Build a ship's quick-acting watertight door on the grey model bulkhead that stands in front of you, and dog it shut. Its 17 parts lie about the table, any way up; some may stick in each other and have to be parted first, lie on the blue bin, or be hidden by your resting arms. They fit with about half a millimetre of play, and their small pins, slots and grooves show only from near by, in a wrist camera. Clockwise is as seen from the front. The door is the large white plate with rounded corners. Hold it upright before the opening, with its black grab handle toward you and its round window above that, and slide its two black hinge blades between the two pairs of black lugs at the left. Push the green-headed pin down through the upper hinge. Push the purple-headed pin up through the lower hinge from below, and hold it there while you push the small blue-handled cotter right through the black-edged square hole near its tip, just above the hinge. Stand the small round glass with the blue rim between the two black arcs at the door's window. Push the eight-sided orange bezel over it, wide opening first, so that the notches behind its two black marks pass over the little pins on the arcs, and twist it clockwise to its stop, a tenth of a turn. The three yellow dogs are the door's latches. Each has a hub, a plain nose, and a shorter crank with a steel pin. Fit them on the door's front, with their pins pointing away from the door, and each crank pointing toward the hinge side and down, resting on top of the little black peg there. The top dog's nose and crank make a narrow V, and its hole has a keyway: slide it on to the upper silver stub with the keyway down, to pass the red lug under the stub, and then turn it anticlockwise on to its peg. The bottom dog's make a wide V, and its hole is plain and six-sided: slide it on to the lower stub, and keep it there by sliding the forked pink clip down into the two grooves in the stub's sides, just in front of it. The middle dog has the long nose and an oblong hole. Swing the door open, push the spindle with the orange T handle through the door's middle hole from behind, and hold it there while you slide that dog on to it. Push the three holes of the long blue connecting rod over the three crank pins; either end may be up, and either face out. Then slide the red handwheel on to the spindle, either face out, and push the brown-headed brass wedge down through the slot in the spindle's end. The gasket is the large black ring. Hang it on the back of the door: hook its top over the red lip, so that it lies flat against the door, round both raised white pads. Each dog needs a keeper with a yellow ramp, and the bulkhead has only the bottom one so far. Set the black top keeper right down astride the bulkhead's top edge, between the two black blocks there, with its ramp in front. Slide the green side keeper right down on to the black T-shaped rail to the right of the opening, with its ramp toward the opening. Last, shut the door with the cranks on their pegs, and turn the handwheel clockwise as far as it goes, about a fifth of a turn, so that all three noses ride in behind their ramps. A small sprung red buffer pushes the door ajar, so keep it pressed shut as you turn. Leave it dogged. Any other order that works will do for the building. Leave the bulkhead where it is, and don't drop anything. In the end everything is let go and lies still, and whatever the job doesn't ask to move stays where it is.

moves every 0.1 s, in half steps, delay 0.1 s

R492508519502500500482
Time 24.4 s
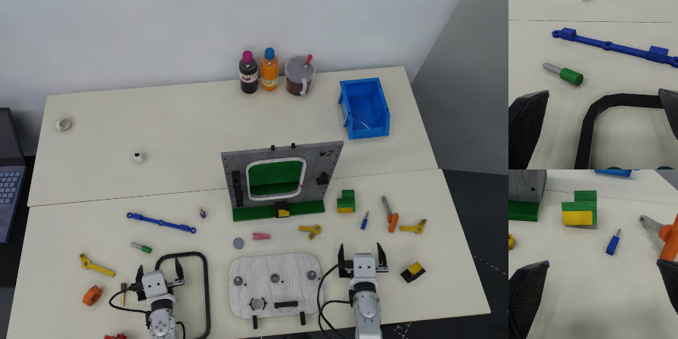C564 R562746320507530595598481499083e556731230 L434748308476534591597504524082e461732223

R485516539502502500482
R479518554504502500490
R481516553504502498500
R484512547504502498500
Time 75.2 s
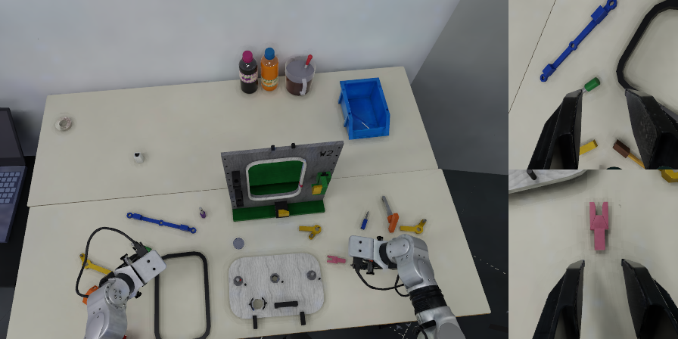C564 R557748310451587508514499599028e584701260 L433727305511581557554544428031e425684233

L479536506475522534500
L477530508477522536500
L479524512479524536500
L479518514479522536500
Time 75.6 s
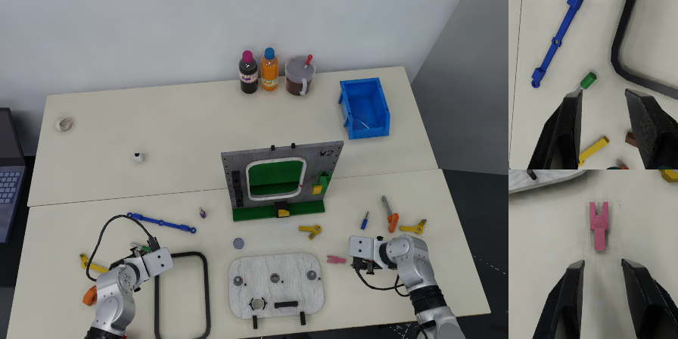C564 R557748310451587508514499599028e584701260 L432734307503591542531540413031e426688241

L478516516481524536500
L480514518481524536500
L480514518481524536500
L484512521483524535500
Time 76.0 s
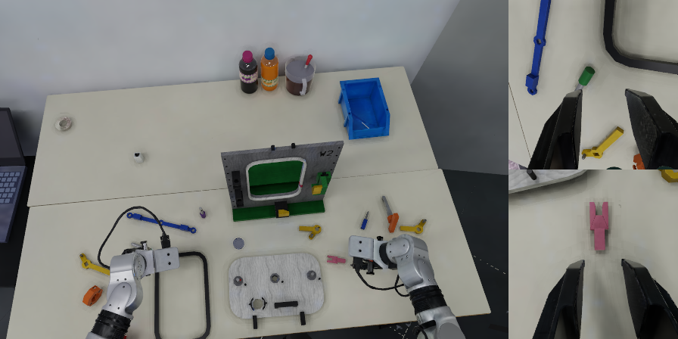C564 R557748310451587508514499599028e584701260 L431738309493595531511532406031e428691248

L482510521483524535500
L484508521483526535500
L484508523483526535500
L486500517490516523500
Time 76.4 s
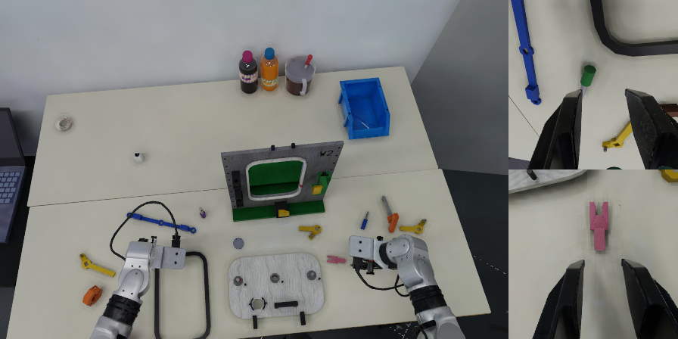C564 R557748310451587508514499599028e584701260 L430742311479595522490520403031e431693254

L486498517492514521500
L490498519492514521500
L494496524492516523500
L492496521492516523500
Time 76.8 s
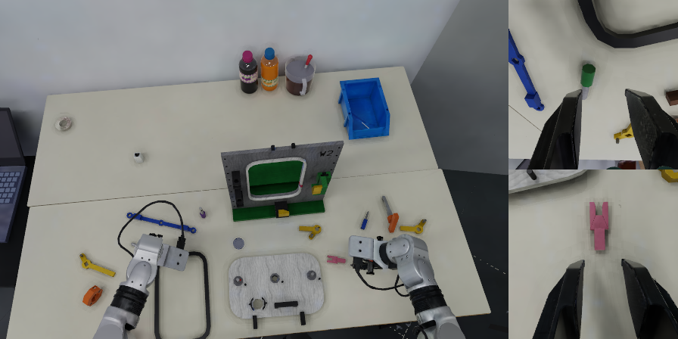C564 R557748310451587508514499599028e584701260 L429744312470594516477509403031e433694259

L490496519492516521500
L492498521490518521500
L492492517495512516500e512486521
L495488516501506510500e507484513
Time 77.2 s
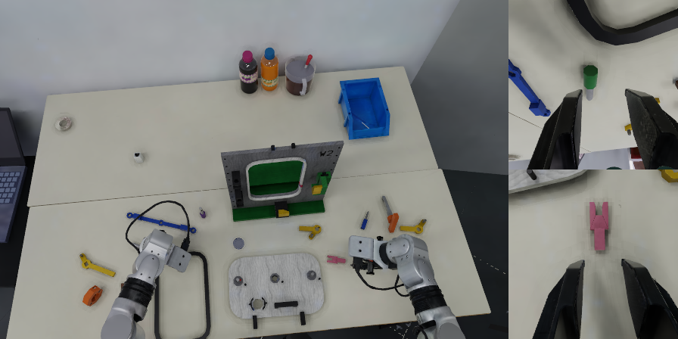C564 R557748310451587508514499599028e584701260 L428746314461591513467499406031e436695262

L497486512
L501488510
L503484514
L505484514506500499500
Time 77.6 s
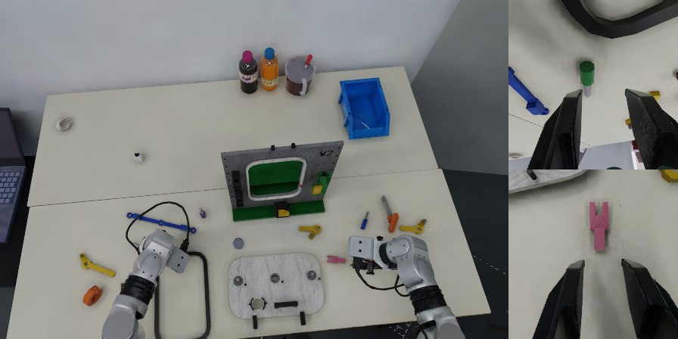C564 R557748310451587508514499599028e584701260 L426747314457590512465496406031e436694263

L503488510
L503494506
L502496504
L502496504
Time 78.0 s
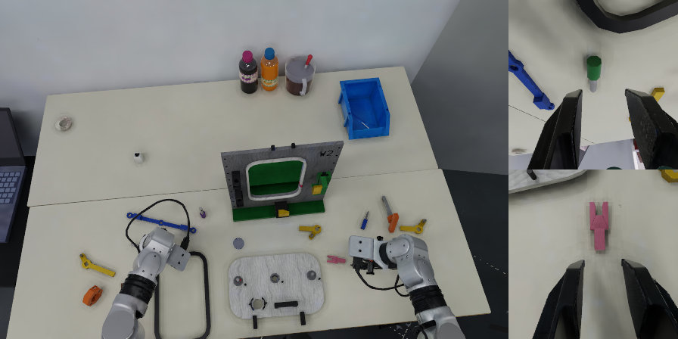C564 R557748310451587508514499599028e584701260 L427745315458590514465498406031e436693264

L502498502
hold
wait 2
L493516505
L489530509
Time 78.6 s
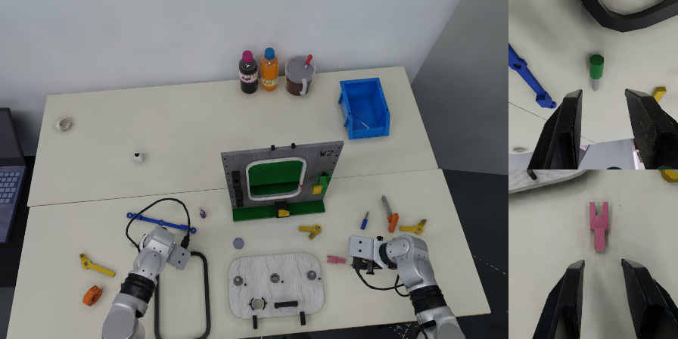C564 R557748310451587508514499599028e584701260 L427745316458590515465499406031e437693264

L485528507498500502500
L482528500
L484528501
L486528501496502502500
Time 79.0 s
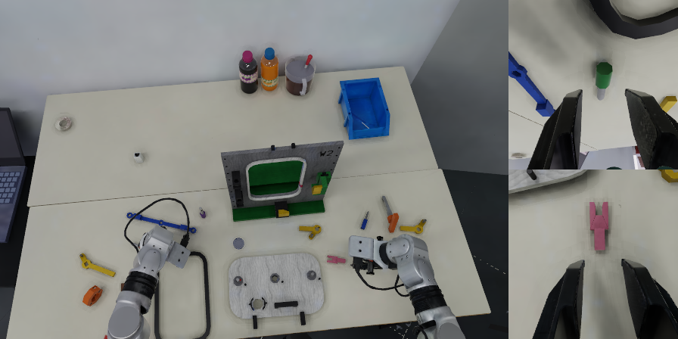C564 R557748310451587508514499599028e584701260 L426750317460590515465500406031e439695266

L486522501
L486520499
L488516499
L488516499
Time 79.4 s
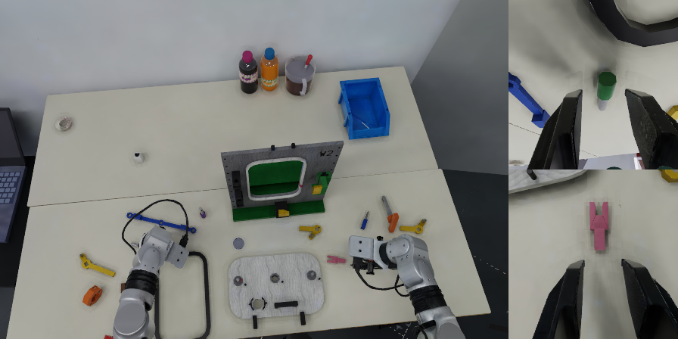C564 R557748310451587508514499599028e584701260 L425753318460591514465499406031e440696267

L488518499
L488516497
L490510495
L490506495497502506500
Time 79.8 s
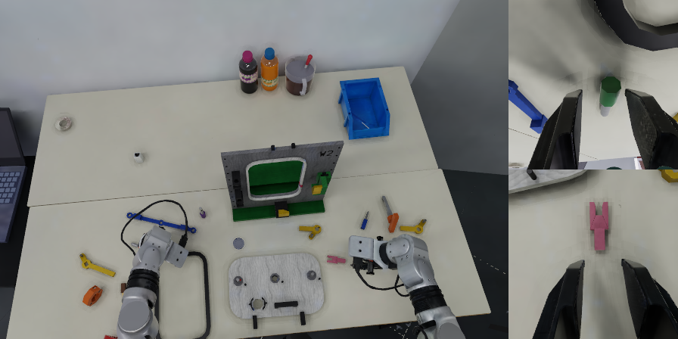C564 R557748310451587508514499599028e584701260 L424755319460591514465499406031e442697268

L492504495498504504500
L494504495
L495504493
L494502495
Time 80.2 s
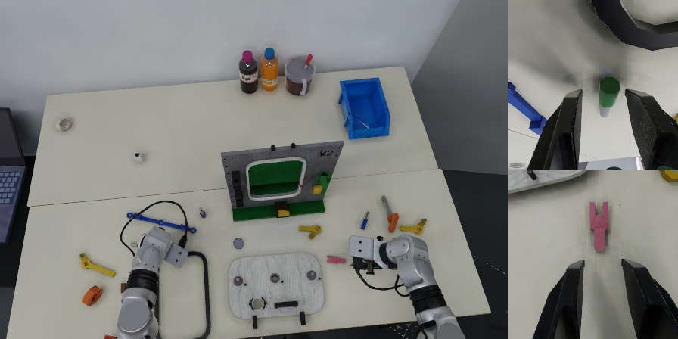C564 R557748310451587508514499599028e584701260 L424755318460590514464499407031e442697268

L496502498
hold
hold
L500500500500500500474
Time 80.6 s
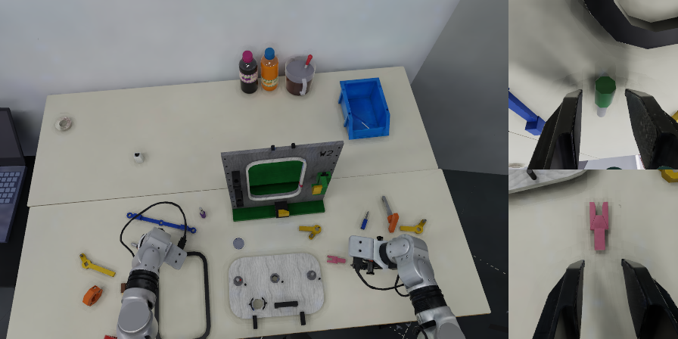C564 R557748310451587508514499599028e584701260 L423755318459590514464498407031e441697268

L500500500500500500474
L500500500500500500487
L500500500500500500493
L500500500500500500493
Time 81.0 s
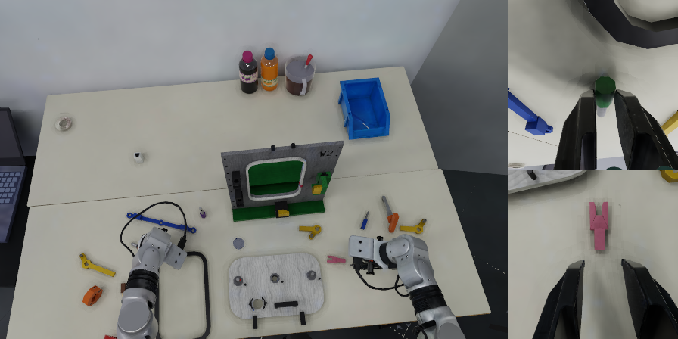C564 R557748310451587508514499599028e584701259 L423755318459590514464498407013e441697268

L500500500500500500493
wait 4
R485488485505496512500
R469476469512490527500
R435454468515490539500
R411434480514494543500
R409432488507498537500
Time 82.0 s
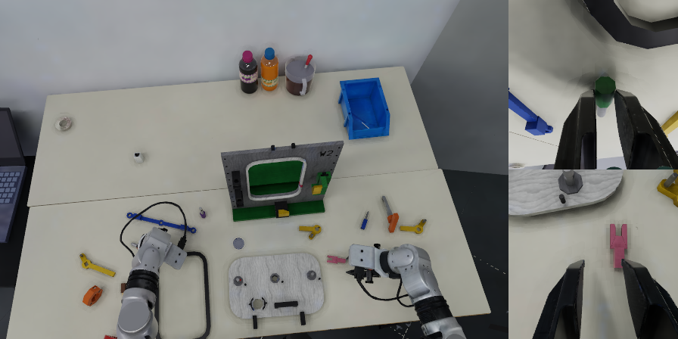C564 R549743305436576510510495599028e586701255 L423755318459590514464498407013e441697268

R417444487498504528500
R425456489494506522500
R423466485488506517500
R421472481485506515500
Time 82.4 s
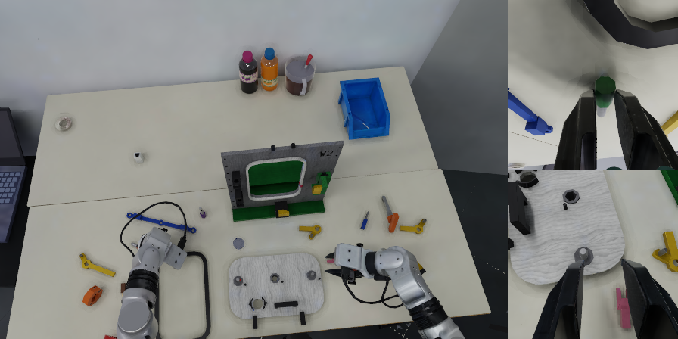C564 R537735304427567511513497599028e586701255 L423755318459590514464498407013e441697268

R424480477481504510500
R424492469478502504500
R425500461476500496500
R429506458477500492500
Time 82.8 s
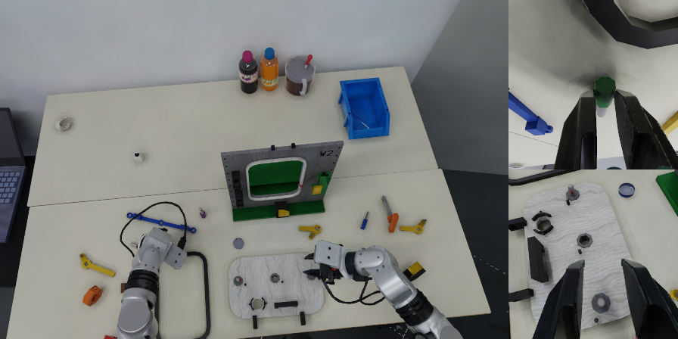C564 R521730301424564507515507599028e582702262 L423755318459590514464498407013e441697268

R436518448478496480500
R441528443478490472500
R462528450482490474500
R480532456489490469500
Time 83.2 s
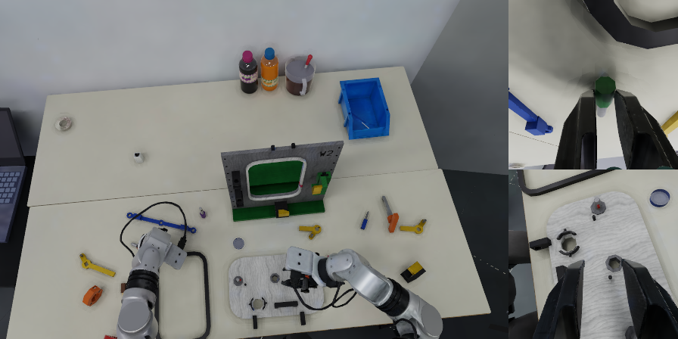C564 R511731294430571498513515598028e575704270 L423755318459590514464498407013e441697268

R486534459493488465500
R487524467496490474500
R498528472498490472500
R498526472501488468500e467474531
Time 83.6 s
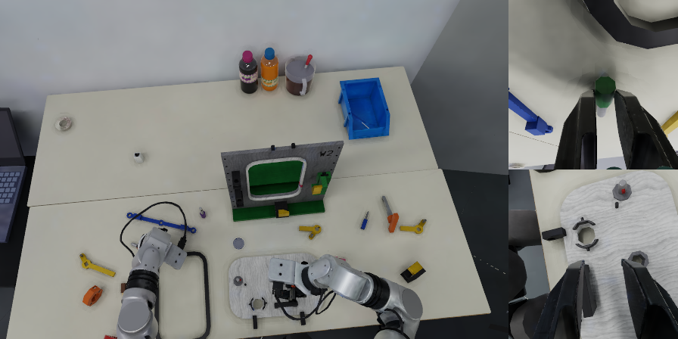C564 R508735288445583493510515598028e567703277 L423755318459590514464498407013e441697268

R496520478502488474500e475470528
R502522472498488474500
R506526476502490472500
R504520480502490476500
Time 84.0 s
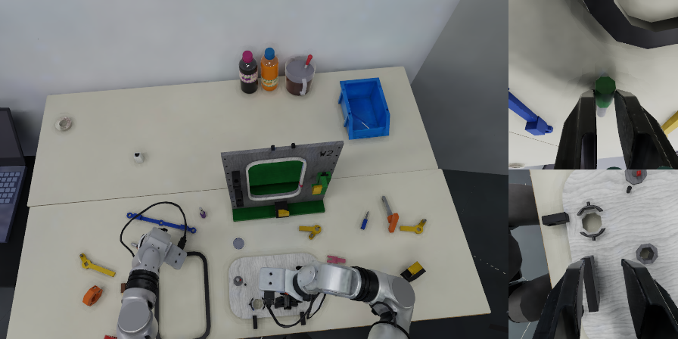C564 R508737286458590493505510599028e563699281 L423755318459590514464498407013e441697268

R506520478502488476500
R506520482504488474500
R506516482504488474500
R510518483506486472500
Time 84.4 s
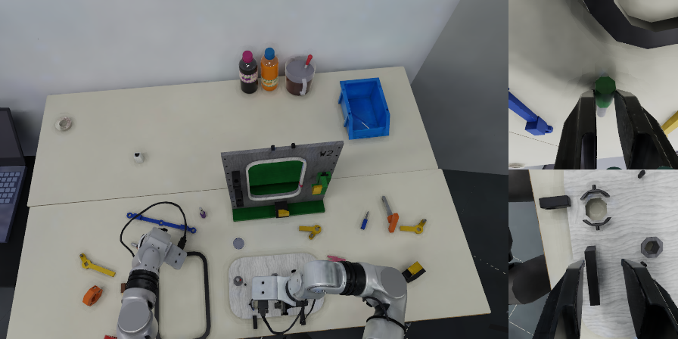C564 R509739284471596496499504600028e558693285 L423755318459590514464498407013e441697268

R511518487511484469500
R507514489508488477500
R507512489499496486500e483480507
R503506494e498488502
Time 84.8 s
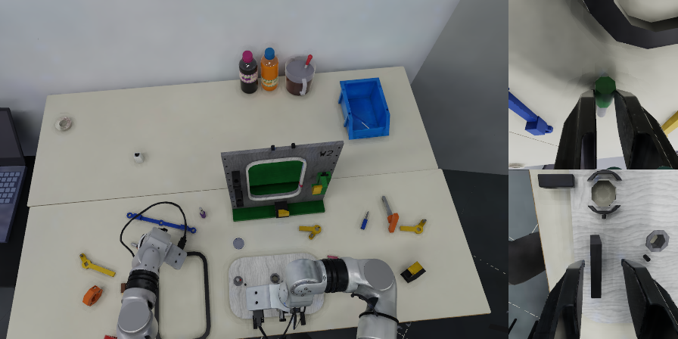C564 R511741283486599500491499600028e552689287 L423755318459590514464498407013e441697268

hold
hold
hold
hold
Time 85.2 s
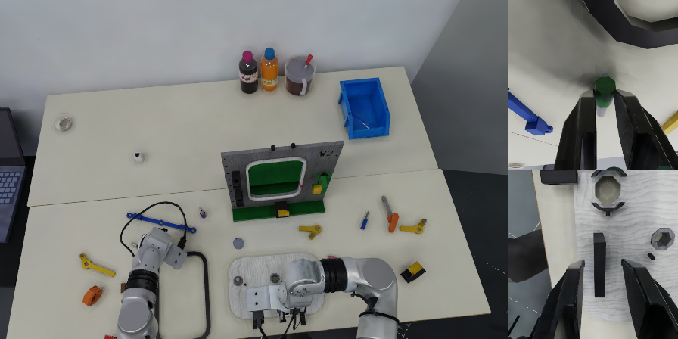C564 R511741282487599499492500600028e552688287 L423755318459590514464498407013e441697268

hold
hold
hold
R498504500
R498508500
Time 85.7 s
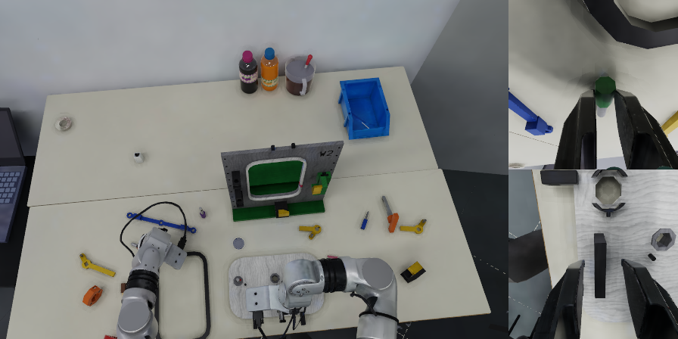C564 R511742282487599499492500600028e551688287 L423755318459590514464498407013e441697268

R498518500
R498524498e502496500
R498528498e502492500
R500526498
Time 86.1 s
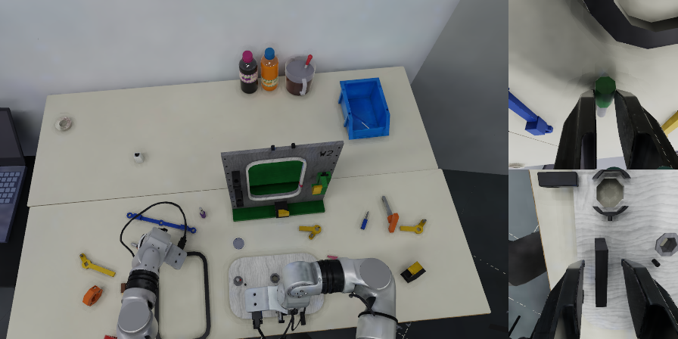C564 R510744282487599499492500600028e551689287 L423755318459590514464498407013e441697268

R500524496
R500520496
R498516496e500490500
R498514498e500486502
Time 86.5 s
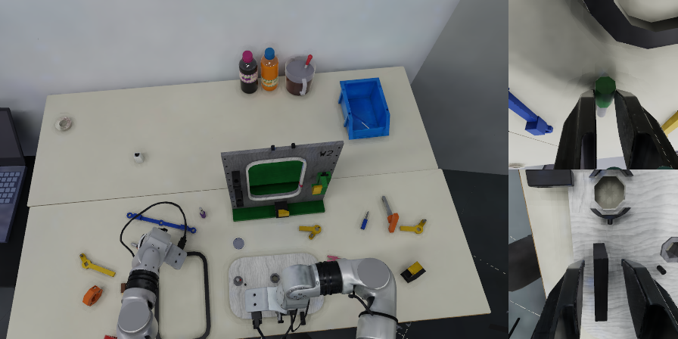C564 R510748282488599499493500600028e551688287 L423755318459590514464498407013e441697268

R500516498
R502516496
R500508496
R500504496
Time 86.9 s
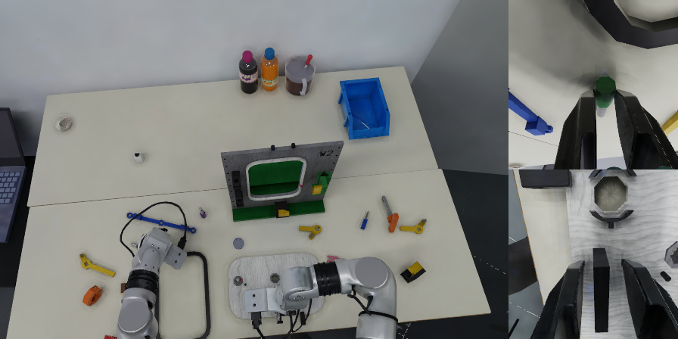C564 R510750282487599499493500600028e551687288 L423755318459590514464498407013e441697268

R500502496
hold
hold
R500502498500500500473
R500502500500500500473
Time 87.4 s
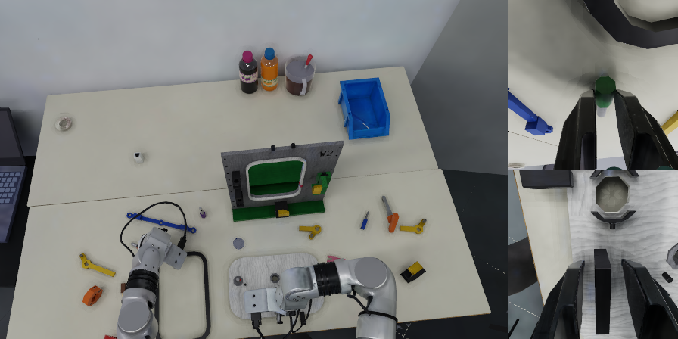C564 R510750282487599499493500600021e550688288 L423755318459590514464498407013e441697268

R500500498500500502486
R500500500500500502492
R500500498500500500491
R500500498498500500491
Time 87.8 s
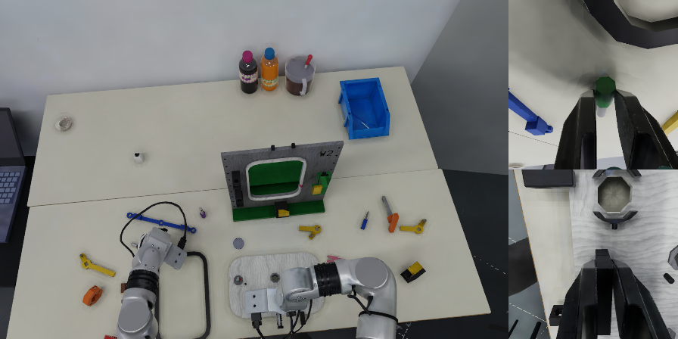C564 R510750282487599500492499600010e551688288 L423755318459590514464498407013e441697268

hold
hold
hold
hold
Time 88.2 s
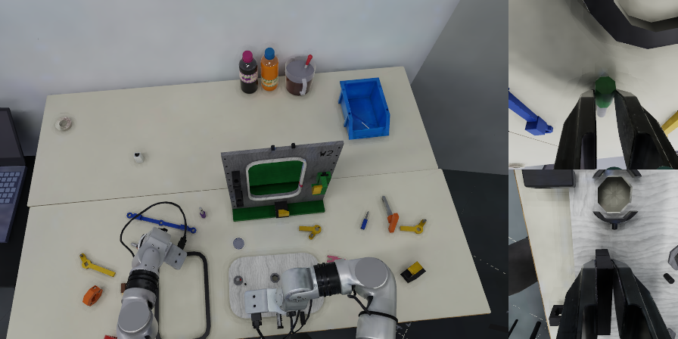C564 R510750282487599499492500600010e551687288 L423755318459590514464498407013e441697268

R500486500
R500470502
R500458502
R497452506
R500468502e498464500
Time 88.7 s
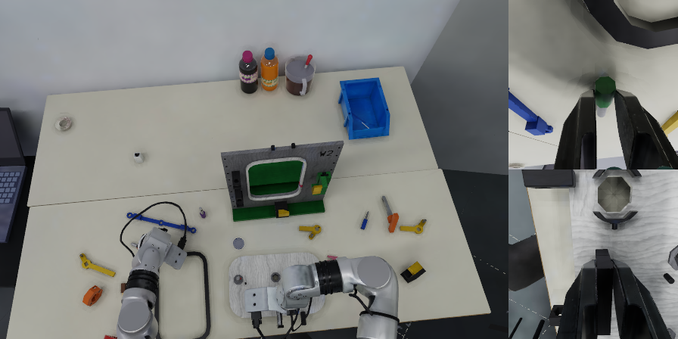C564 R510746282487599498493501600010e551685288 L423755318459590514464498407013e441697268

R500482504e498474500
R500496500
hold
R500496502
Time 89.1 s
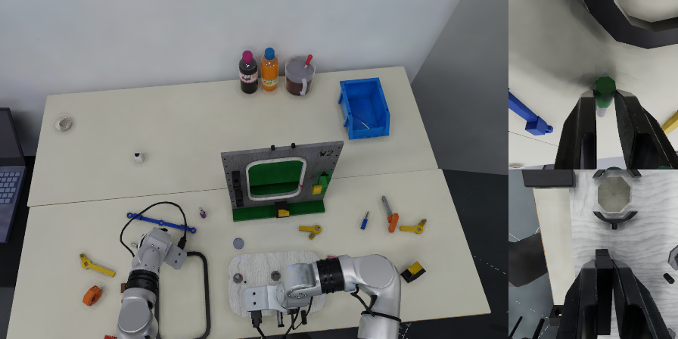C564 R510743282487599498493501600010e551681288 L423755318459590514464498407013e441697268

R500496504
hold
R500498504
hold
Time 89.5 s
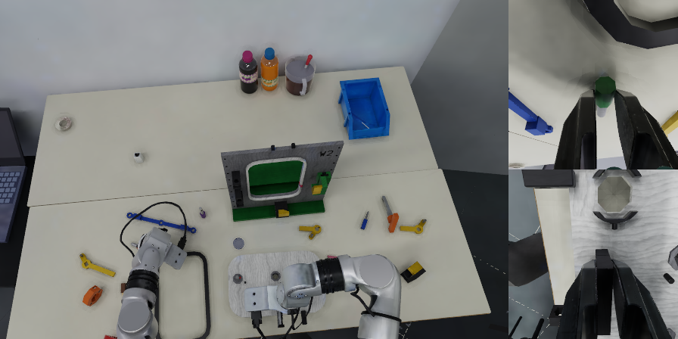C564 R510743282487599498492501600010e551681288 L423755318459590514464498407013e441697268

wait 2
R499494516511512507491
R497490530519522514491
R493484534522528522492
R487482531522526526491
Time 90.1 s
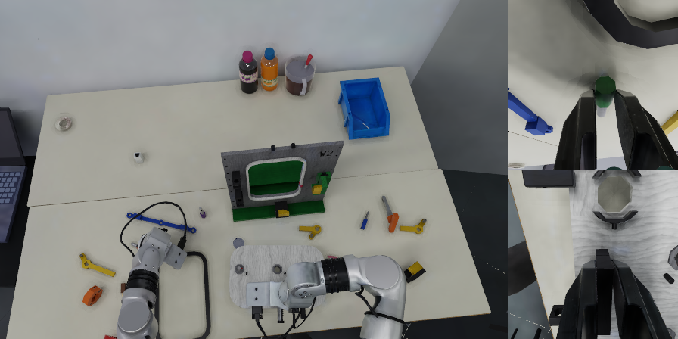C564 R510742286482598508501492600010e554680287 L423755318459590514464498407013e441697268

R483478531523524530491
R481474532523522532491
R481474534525524532491
R481472536525524530492
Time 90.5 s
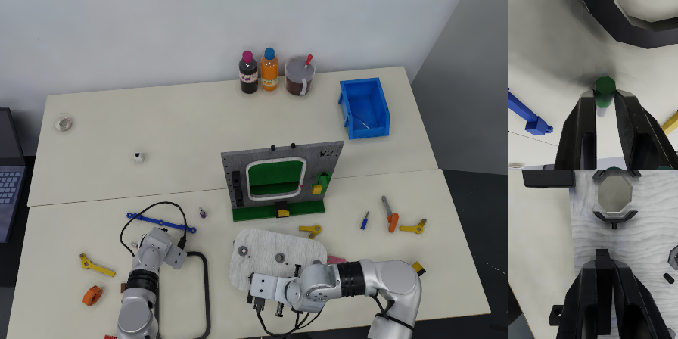C564 R509739292470592525519480596010e561681285 L423755318459590514464498407013e441697268

R479470538527524531491e523510490
R482470541527524531491
R482472541527526533491
R486474541525526530491
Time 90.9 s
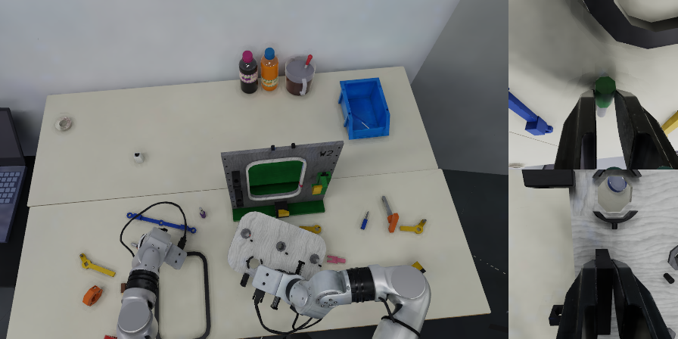C564 R506735298460581544537470588010e565683283 L423755318459590514464498407013e441697268

R482468543529526533491
R484464545529526533491
R484464545529526533491
R484464543529524533491
